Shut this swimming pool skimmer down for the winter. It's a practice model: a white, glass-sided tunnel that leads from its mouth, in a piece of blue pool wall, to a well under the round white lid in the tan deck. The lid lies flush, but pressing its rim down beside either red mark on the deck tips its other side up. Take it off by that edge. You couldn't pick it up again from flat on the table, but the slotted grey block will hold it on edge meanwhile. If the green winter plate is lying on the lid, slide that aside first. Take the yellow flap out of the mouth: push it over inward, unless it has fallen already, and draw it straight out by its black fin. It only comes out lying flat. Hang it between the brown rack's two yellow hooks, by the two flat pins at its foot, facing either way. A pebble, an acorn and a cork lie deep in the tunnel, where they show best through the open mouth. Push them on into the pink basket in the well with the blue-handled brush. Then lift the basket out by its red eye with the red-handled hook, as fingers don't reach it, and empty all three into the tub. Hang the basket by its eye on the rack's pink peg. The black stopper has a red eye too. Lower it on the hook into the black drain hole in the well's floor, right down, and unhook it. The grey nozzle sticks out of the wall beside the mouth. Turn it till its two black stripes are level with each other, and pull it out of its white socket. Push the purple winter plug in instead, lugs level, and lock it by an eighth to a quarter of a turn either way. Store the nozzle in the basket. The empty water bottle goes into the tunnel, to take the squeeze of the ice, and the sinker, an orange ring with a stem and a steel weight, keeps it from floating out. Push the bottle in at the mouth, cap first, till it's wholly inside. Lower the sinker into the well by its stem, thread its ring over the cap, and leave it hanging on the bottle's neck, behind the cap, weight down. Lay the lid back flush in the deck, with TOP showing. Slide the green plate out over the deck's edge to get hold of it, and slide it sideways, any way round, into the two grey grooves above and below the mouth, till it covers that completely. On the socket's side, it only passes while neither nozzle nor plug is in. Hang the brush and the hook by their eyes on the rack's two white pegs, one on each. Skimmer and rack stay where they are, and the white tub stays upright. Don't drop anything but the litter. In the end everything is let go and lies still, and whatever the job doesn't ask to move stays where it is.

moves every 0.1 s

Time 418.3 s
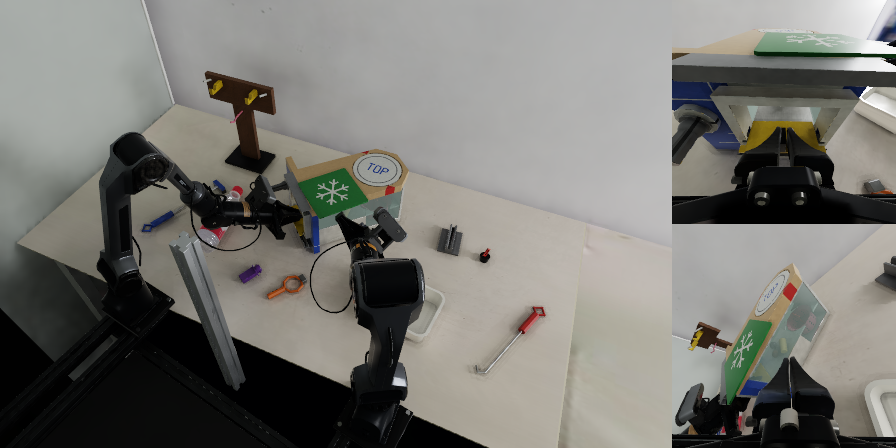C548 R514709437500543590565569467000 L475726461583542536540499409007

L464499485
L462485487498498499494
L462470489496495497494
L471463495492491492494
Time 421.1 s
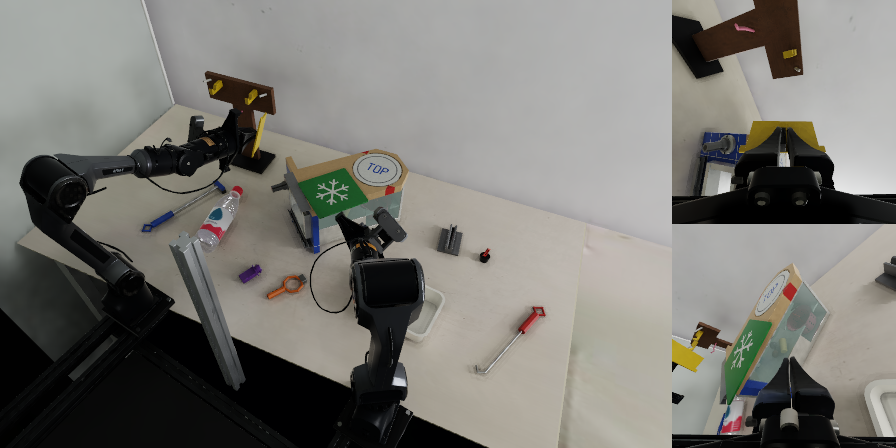C548 R514709437500543590565569467000 L448680489554531578527406519007

L492481522486489483494
L491483522486490483494
L491483522486490484494
L490484522485490483494
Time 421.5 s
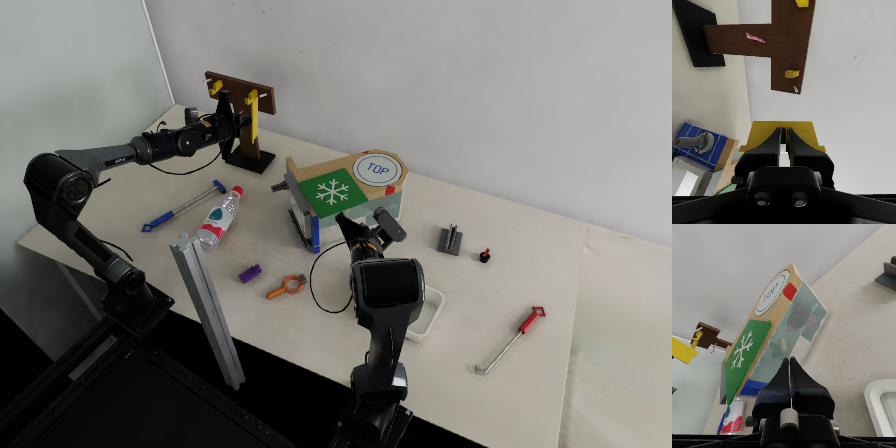C548 R514709437500543590565569467000 L445676496550534580506407536007

L490484522486491483494
L489485522486491482494
L489486522486491482494
L489487522486492482494
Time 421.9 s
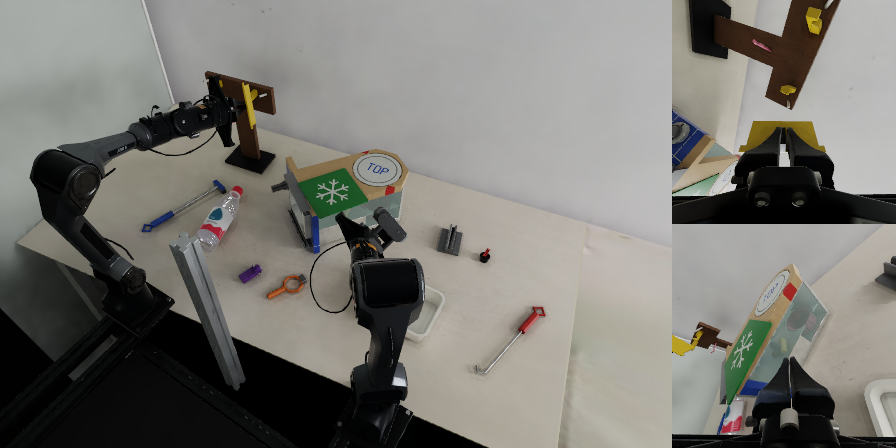C548 R514709437500543590565569467000 L441672504547538580483415550007

L488488522486492481494
L488489522487493481494
L487489522487493481494
L487491522487494481494
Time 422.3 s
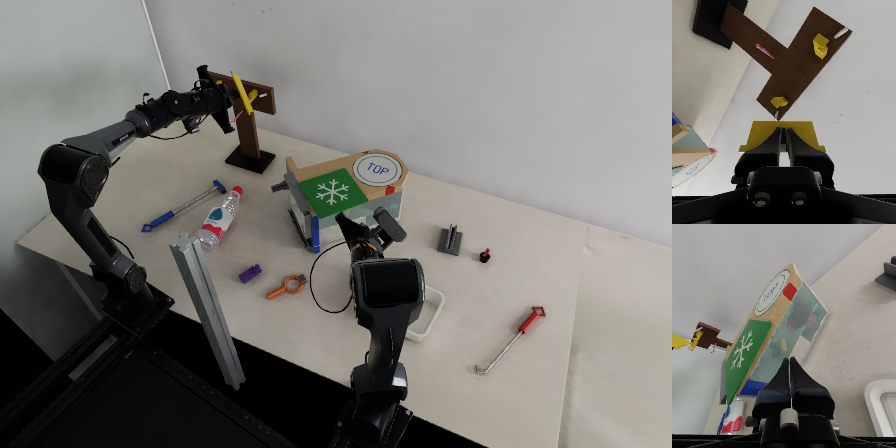C548 R514709437500543590565569467000 L437670512547540579460430559007

L487492522487494481494
L487494522487494480494
L487496522487495480494
L488498520488495481494
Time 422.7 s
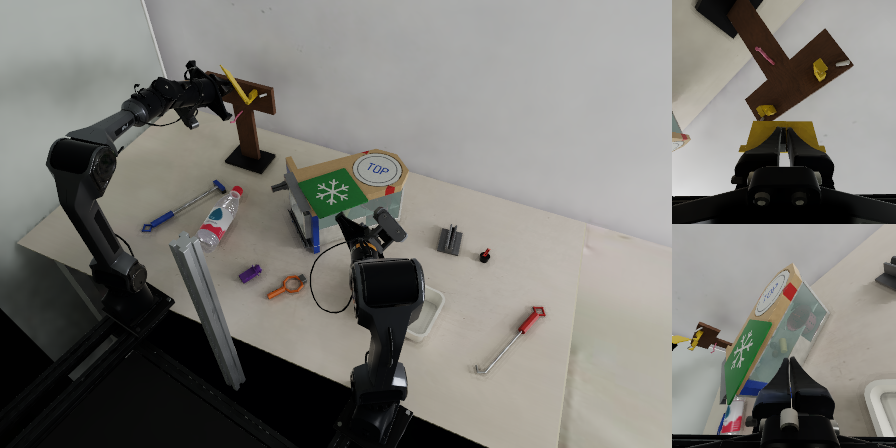C548 R514709437500543590565569467000 L432670520549541577441450564007

L490498517490496483494
L493498513492497486494
L497496507495499491494
L497497506496500493494
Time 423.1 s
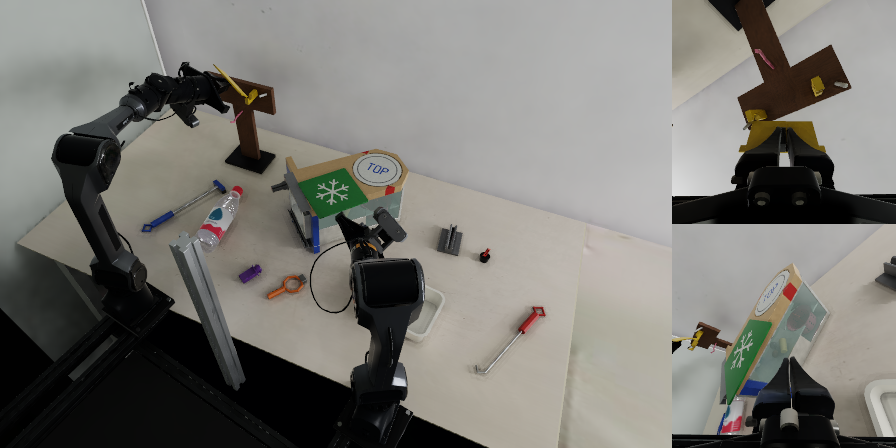C548 R514709437500543590565569467000 L429671524550542576432465565007

L498497505496500493494
L497497506496500492494
L497497506496499492494
L498497505497500493494
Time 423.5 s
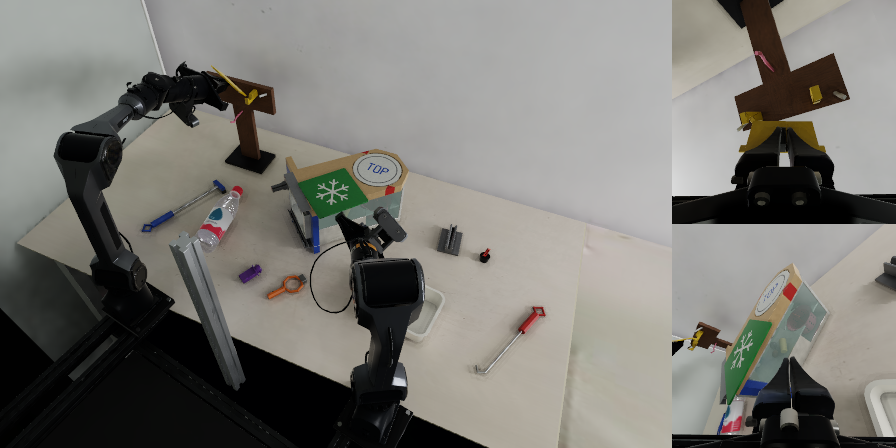C548 R514709437500543590565569467000 L427673526552542575429473565007

L498497505497500493494
L499496503498500495494
L501494501499501497494
L502493500
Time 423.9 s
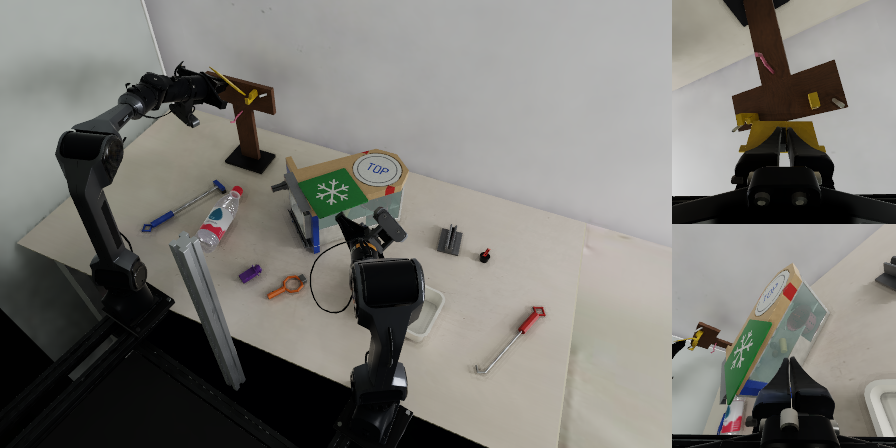C548 R514709437500543590565569467000 L426674528552542574427478564007

L502492499
L501493499
L501494499
L501494499
L502494499
L502494499
L502494499
L502494499
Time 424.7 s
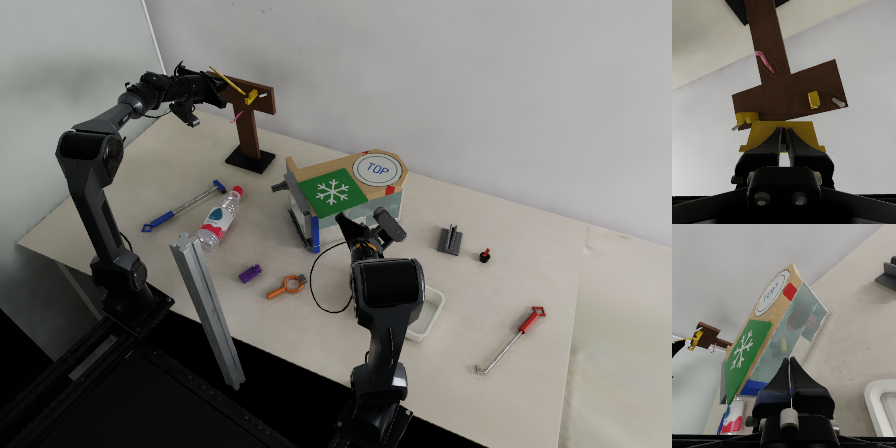C548 R514709437500543590565569467000 L426673528553541574427479564007

L502494499
L501495499
L501495499
L501495499
L501496499
L501496499
L501496499
L501496499
L501496499
L501496499
L501496499
L500497499
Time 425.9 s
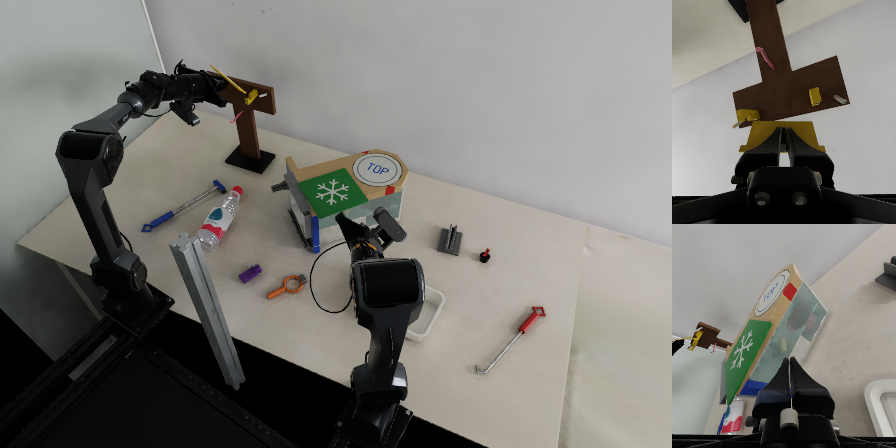C548 R514709437500543590565569467000 L427672527554541574427479565007

L500498500
hold
hold
hold
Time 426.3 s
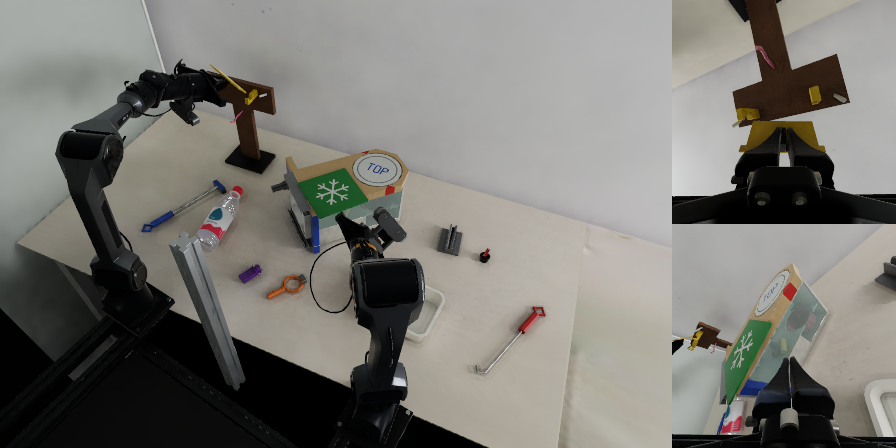C548 R514709437500543590565569467000 L427672528554541574427479565007

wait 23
L500504499
L499509498500499500494
L499515498
L499519499
L499513500
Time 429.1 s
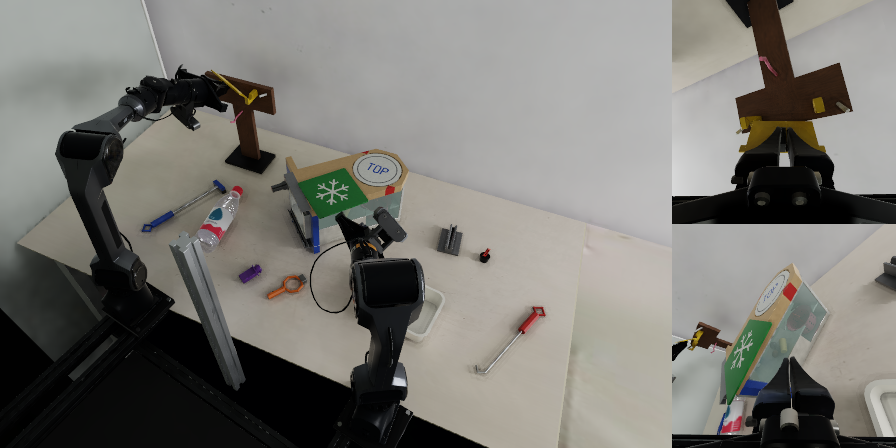C548 R514709437500543590565569467000 L427676527554541573428479566007

L500511501500497499494
L501512501499496498494
L501511502497494496494
L504510502496493494494
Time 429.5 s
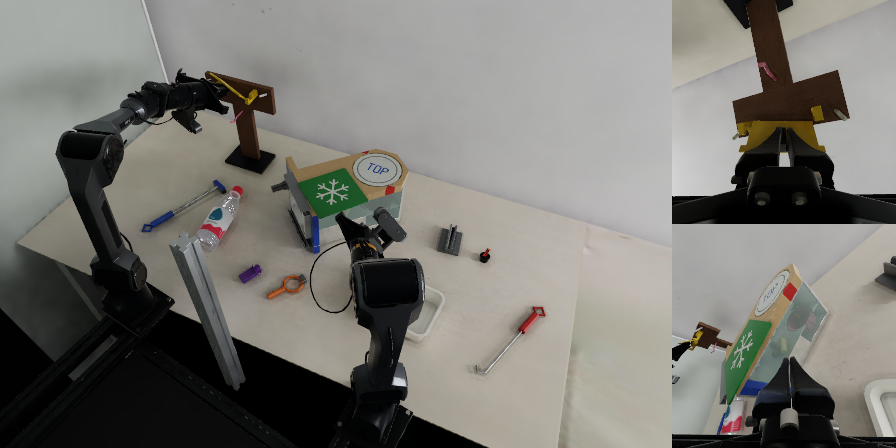C548 R514709437500543590565569467000 L426678528552540576424480562007

L505508502495492493494
L504508502495491493494
L503508502495490493494
L503509502495490493494
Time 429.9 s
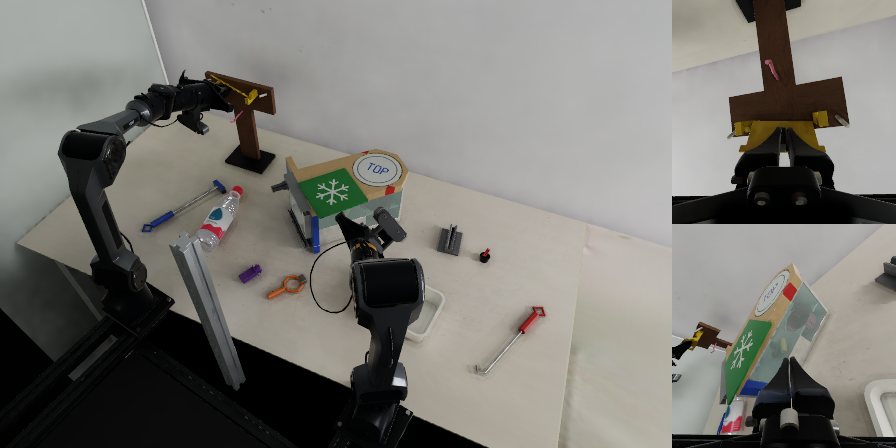C548 R514709437500543590565569467000 L427679528548540579418488556007

L503509502495491493494
L503509501495491493494
L503509501495491493494
L503509501494491493494
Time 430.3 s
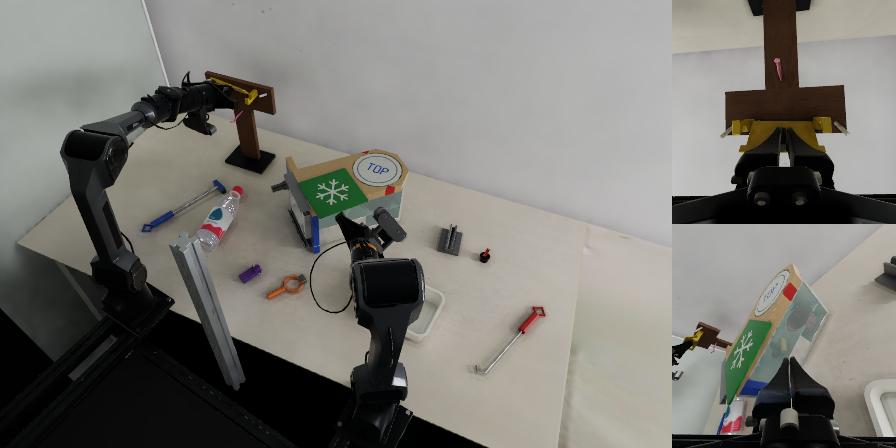C548 R514709437500543590565569467000 L428679529543539581412498548007

L502509501496494496494
L501508500497496499494
L500505500
L500504499
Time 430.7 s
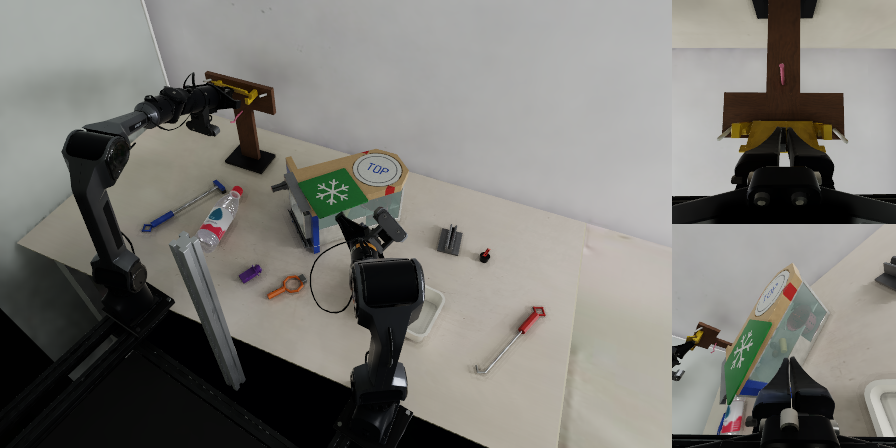C548 R514709437500543590565569467000 L428681529541541582410502544007

L501503500
L501502500
L501502500
L501502500
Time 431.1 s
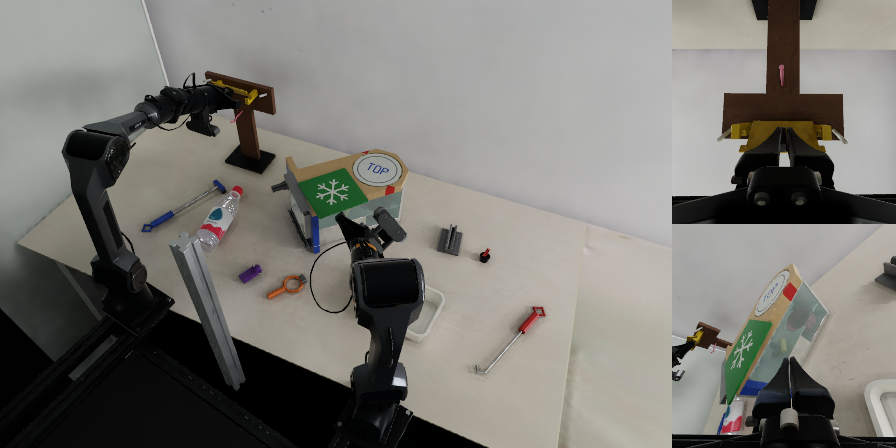C548 R514709437500543590565569467000 L428681529541541581410502544007

L501502500
L501502500
L501502500
L501502500
L501502500
L501502500
L501502500
L501502500
L501502500
L501502500
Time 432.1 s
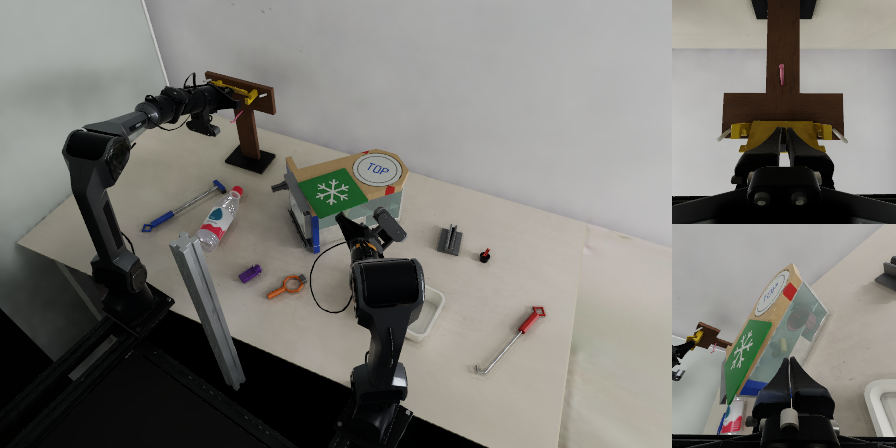C548 R514709437500543590565569467000 L428681529540541582410501544007

L501502500
L501502499
L500502499
L500502499
L500502499
L500502499
L500502499
L500502499
L500502499
L500502499
L500502500
hold
L500505499
L501508499
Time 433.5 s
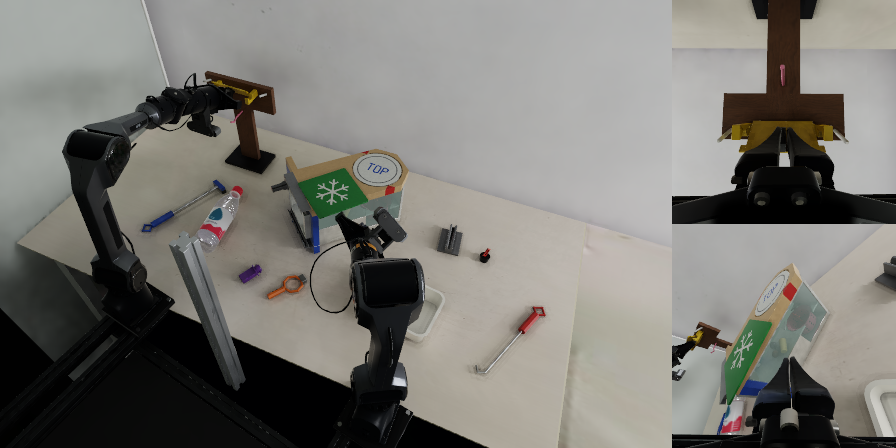C548 R514709437500543590565569467000 L429681529540541582410501543007

L501508499
L500509499
L500509499499501500494
L500508500
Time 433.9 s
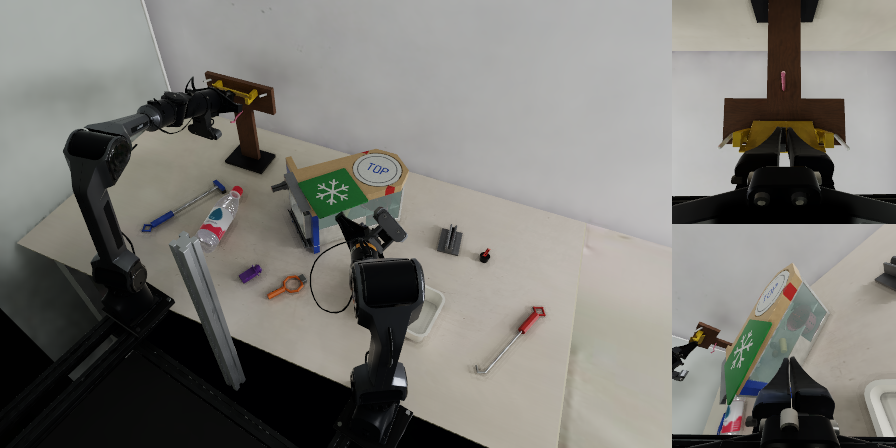C548 R514709437500543590565569467000 L429684529540541582410501544007

L500509500
L500510499
L500508499
L499505500
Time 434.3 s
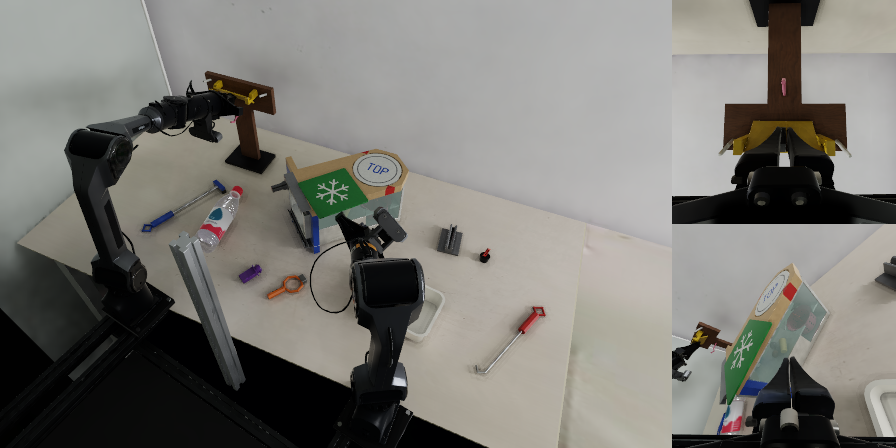C548 R514709437500543590565569467000 L429686529540541582410501544007

L499503500
L499502500
L499502499
L499502499499500500520
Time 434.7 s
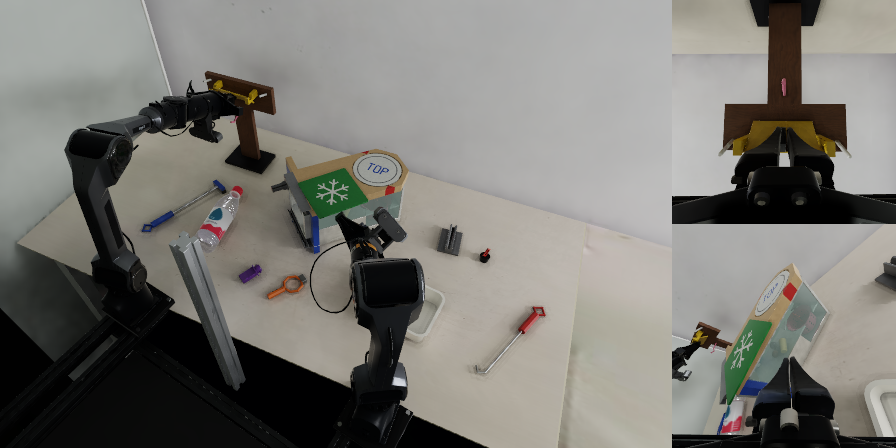C548 R514709437500543590565569467000 L429686529540541582410501544009

L499502500499500500520
L499502500499500500513
hold
hold
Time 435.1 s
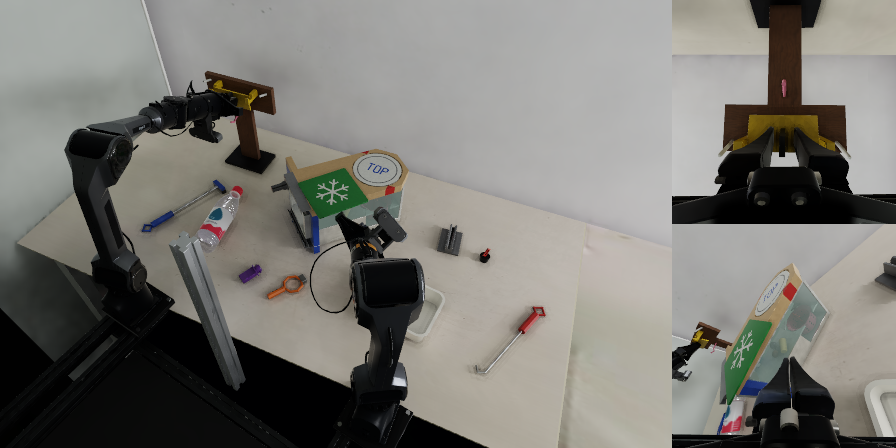C548 R514709437500543590565569467000 L429686529540542581410501544025

hold
hold
hold
hold
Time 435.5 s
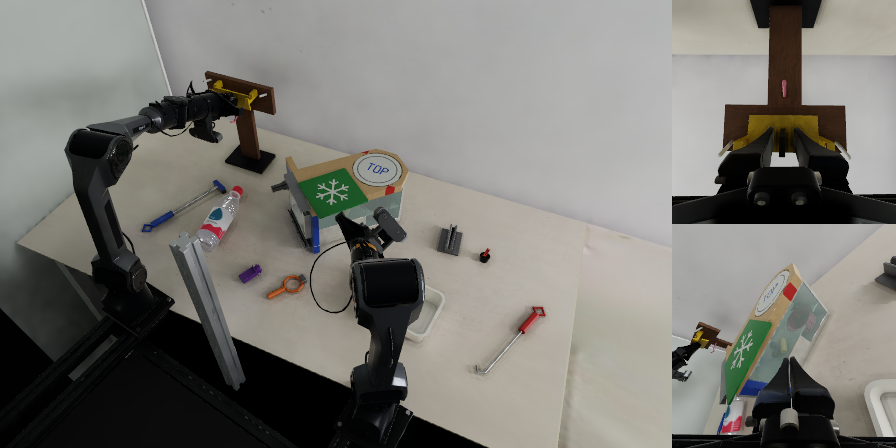C548 R514709437500543590565569467000 L429686529540542581410502544025

hold
hold
L493494488
L487488476
L483483468
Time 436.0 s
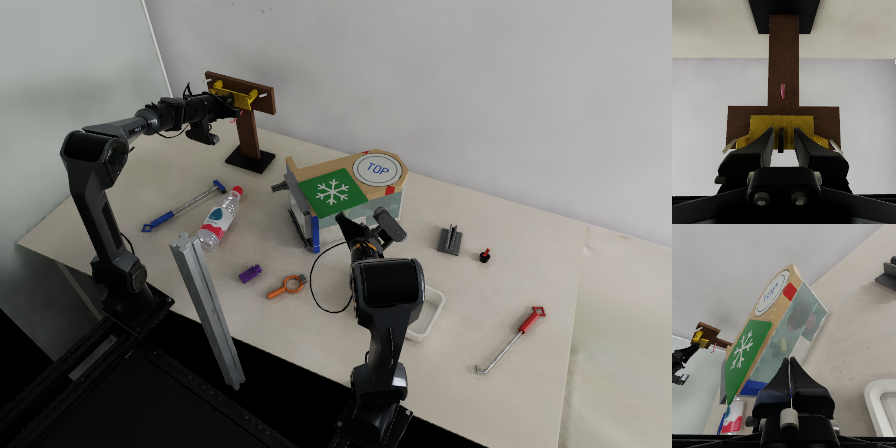C548 R514709437500543590565569467000 L427685525539543581410501543025

L482478464
L480489464498503501500
L476502465496504502500
L475510467495505503500
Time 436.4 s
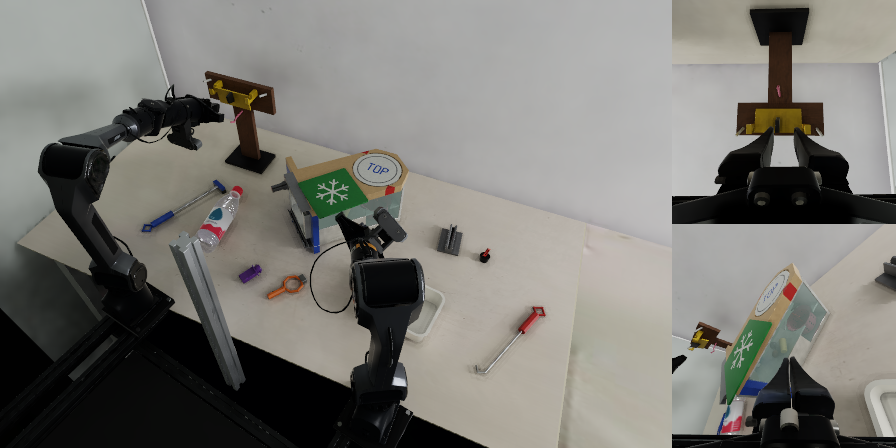C548 R514709437500543590565569467000 L419682514540545580410501545025

L475516469495506503508
L476519470495507504508
L475521471495508504500
L485513480497506502500
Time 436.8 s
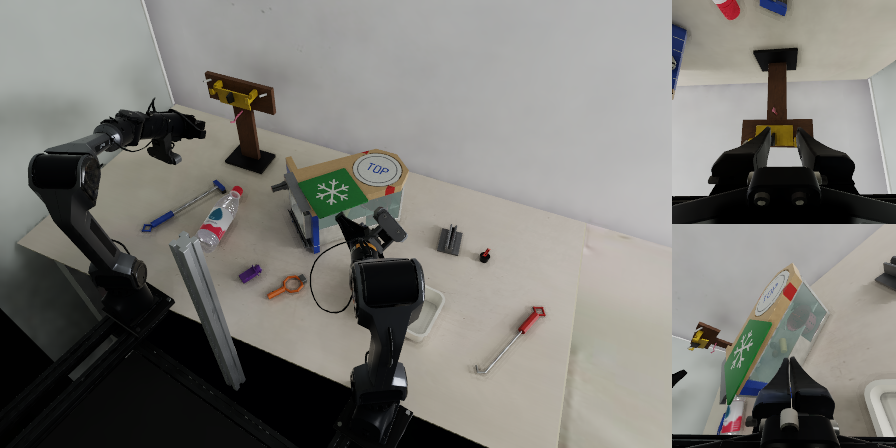C548 R514709437500543590565569467000 L409689505543552574413500550032

L485514480498506502500
L483517478498506502500
L479522475497507502500
L486514482498505501500
